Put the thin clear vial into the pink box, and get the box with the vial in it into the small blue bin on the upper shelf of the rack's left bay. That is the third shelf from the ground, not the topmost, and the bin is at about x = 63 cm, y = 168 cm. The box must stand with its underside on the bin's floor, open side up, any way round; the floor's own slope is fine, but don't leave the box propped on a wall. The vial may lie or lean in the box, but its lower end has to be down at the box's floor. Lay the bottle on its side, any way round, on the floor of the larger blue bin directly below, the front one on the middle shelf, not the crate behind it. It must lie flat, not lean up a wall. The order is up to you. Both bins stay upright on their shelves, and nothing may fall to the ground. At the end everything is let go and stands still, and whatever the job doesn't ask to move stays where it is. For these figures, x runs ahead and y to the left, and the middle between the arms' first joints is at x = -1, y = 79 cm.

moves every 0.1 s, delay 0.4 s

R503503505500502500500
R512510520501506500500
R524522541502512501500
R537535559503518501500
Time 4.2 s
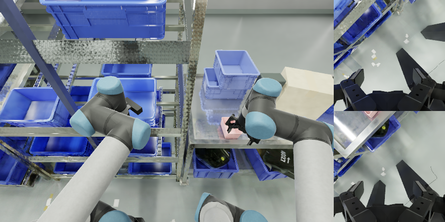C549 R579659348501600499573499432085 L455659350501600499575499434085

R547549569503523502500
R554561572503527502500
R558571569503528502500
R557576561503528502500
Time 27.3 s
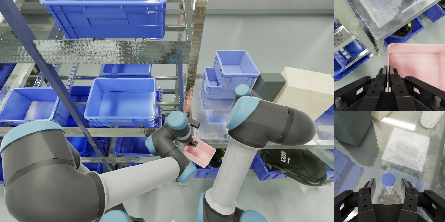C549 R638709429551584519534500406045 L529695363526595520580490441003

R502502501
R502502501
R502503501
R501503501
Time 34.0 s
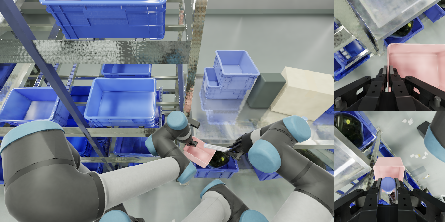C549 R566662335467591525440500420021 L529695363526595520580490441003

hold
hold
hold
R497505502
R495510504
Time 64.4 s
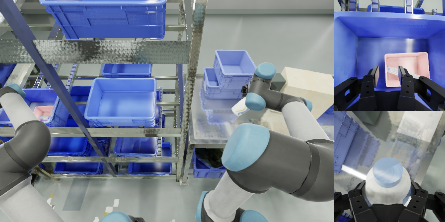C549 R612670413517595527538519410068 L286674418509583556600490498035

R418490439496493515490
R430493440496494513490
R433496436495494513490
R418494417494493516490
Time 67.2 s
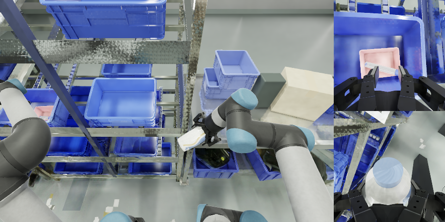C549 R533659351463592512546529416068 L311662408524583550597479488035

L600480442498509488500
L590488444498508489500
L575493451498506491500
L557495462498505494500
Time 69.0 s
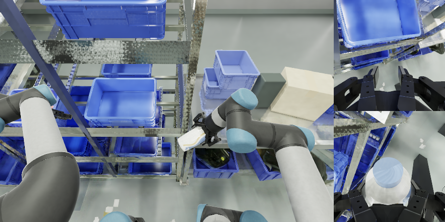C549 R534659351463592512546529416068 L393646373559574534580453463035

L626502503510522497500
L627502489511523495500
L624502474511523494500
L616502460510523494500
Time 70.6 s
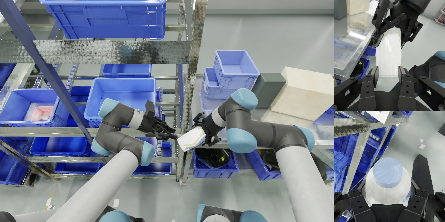C549 R534659351463592512546529416068 L508649348585553497516468407035

L511506500500500500540
L513507500500500500540
L513508501500500500537
L513508501500500500524
L513509501500500500511
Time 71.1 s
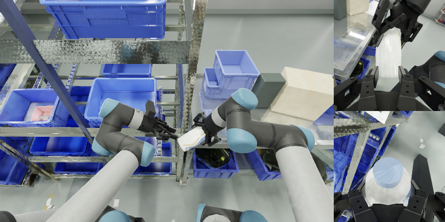C549 R534659351463592512546529416068 L510650348585553497516468407048

L513509501
L513509501
L513509500
L511508500
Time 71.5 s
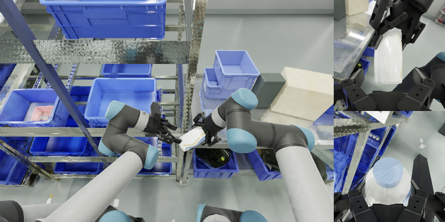C549 R534659351463592512546529416068 L515652348585552497516469406085

L511508500
L510508500
L509507500
L508507500
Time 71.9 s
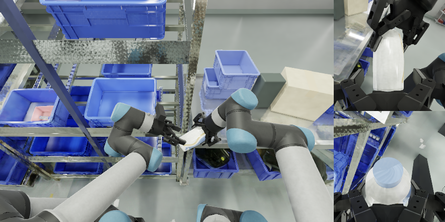C549 R534659351463592512546529416068 L519655348585552497516469406085

L507506501
L507506501
L506505501
L506505500
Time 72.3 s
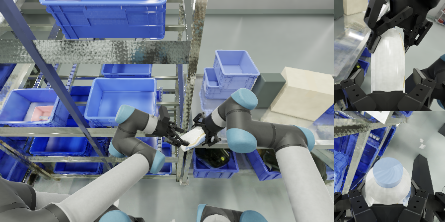C549 R534659351463592512546529416068 L523657348585552497516469406085

L505505500
L504504500
L503504500
L503503500
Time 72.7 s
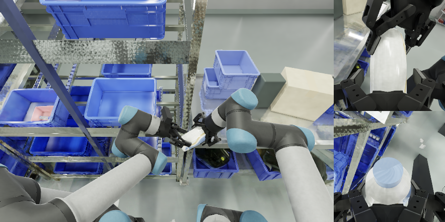C549 R534659351463592512546529416068 L525658348585552497516469406085

L504504500
L504503501
L503503501
L502503501
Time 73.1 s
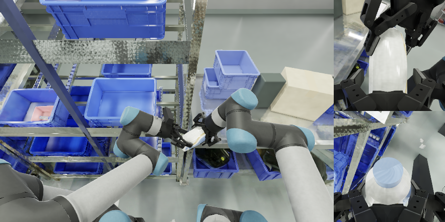C549 R534659351463592512546529416068 L526659348585552497516469406085

L503502501
L503503501
L503503500
L503502500
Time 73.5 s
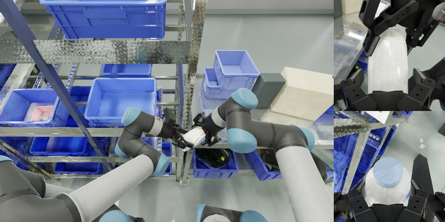C549 R534659351463592512546529416068 L527660348585552497516469406085

L503502500
L502503501
L502503501
L503503501
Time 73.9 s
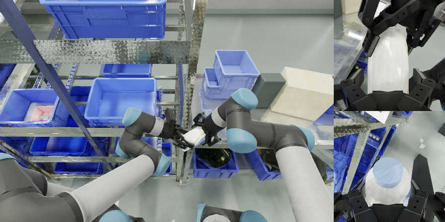C549 R534659351463592512546529416068 L528660348585552497516469406085

L503502500
L501502501
hold
hold
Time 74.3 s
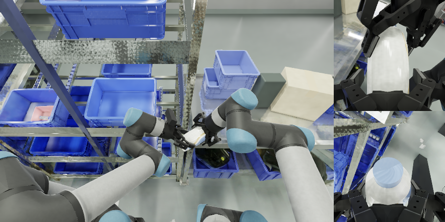C549 R534659351463592512546529416068 L529661348585552497516469406085

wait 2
L500500500500500501460
L500500500500500500460
L500499500500500500460
L500499501500500500460
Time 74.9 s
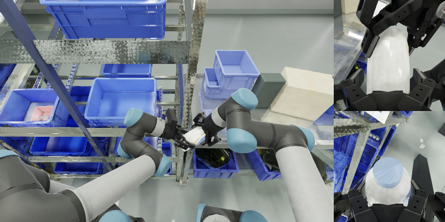C549 R534659351463592512546529416068 L529661348585552497516469406085

L500499500500500500460
L500499500500500500460
hold
hold
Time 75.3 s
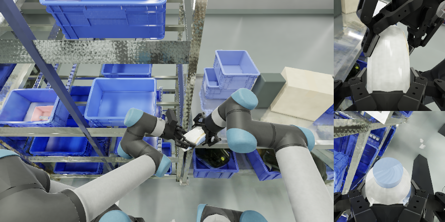C549 R534659351463592512546529416068 L529662348585553497516468406068

hold
R499500500500500500517
R500500500500500500517
R500499500500500500517
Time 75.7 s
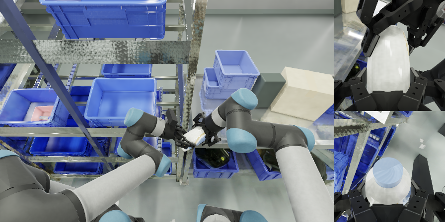C549 R534659351463592512546529416068 L529662348585553497516468407068

R500499499500500500514
R502493499
R505488499
R505487499
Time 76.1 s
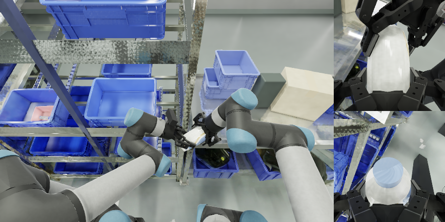C549 R534659351463592512546529416083 L529662348585553497516468407068

R506487499
R506486498
R506486499
R506486499
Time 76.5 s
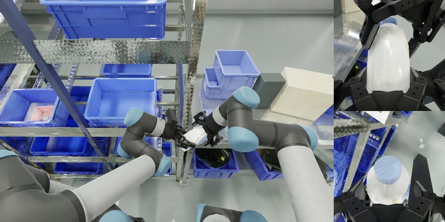C549 R535656351463592512546529416085 L529661348585553497516468407068

R506485499
R506486499
R506486499
R506486499
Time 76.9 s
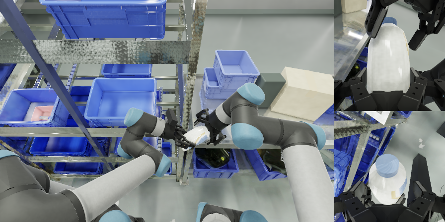C549 R536652350463592512546529416085 L529661348585553497516468407068

R506486499
R506487499
R507485499
R506486499
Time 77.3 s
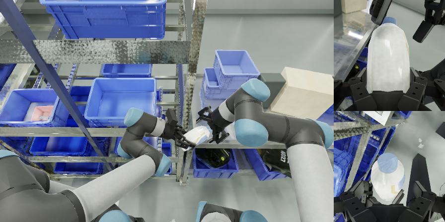C549 R538647349463592512546529416085 L529661348585553497516468407068

R504491500
R502497501
hold
hold
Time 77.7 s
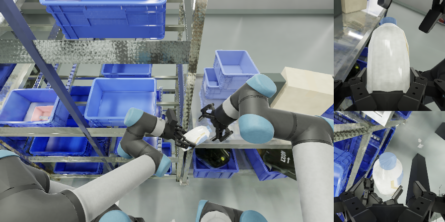C549 R540642349463592512546529416085 L529661348585553497516468407068

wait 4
L498503502
L490510509500498501490
L477521518499497503490
L463534527498495505490
L449545532497494506490
L436553534497492505490
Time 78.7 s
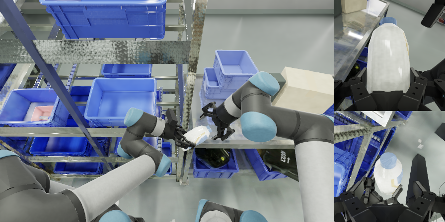C549 R540641349463592512546529416085 L528662349585553497516469406068

L423559531496491504490
L413563524494490503490
L405566515493489502490
L401566504493488500490
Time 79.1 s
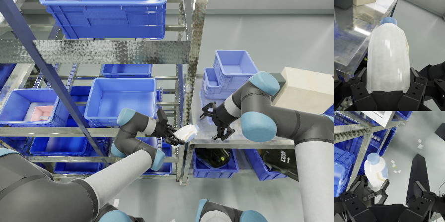C549 R540641349463592512546529416085 L512675360582558502525468409068

L400565492494487497490
L402562481494486494490
L407558470495485492490
L416553462497484491490
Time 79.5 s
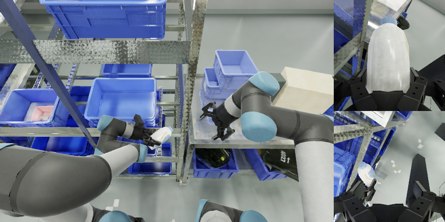C549 R540641349463592512546529416085 L480697368579560509537463415068

L426547455499483490490
L438541452500483490490
L448536451501483490490
L459531454502484491490
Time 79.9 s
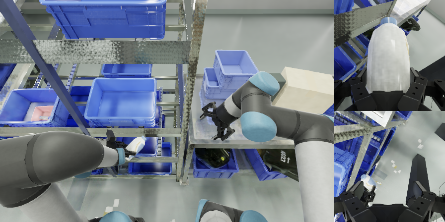C549 R540641349463592512546529416085 L445718360582554521549455425068

L469525459502486492490
L478519465502488493490
L486514473502491495490
L493509482501494497490
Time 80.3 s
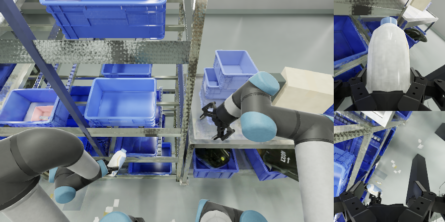C549 R540641349463592512546529416085 L424731344581544539558451435068

L499505491500497498490
L501502495
L502502497
L502502497
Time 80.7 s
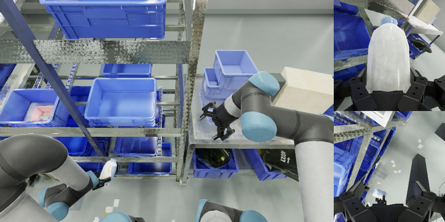C549 R540641349463592512546529416085 L417736335578538550563449441068

L502502498
L502501498
L502501498
hold
